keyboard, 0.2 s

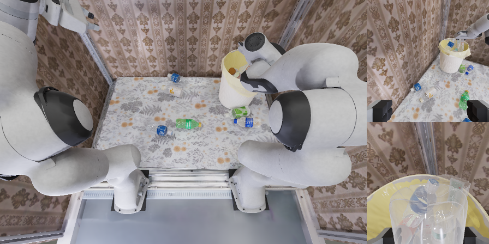R 357 598 690, 40 76 52, 67 14 -73, 55. L -351 352 646, 66 66 34, 47 -1 -88, 77. Camera 952, -2 87 49, 100 3 0

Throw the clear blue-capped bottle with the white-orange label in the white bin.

R> f2 z23
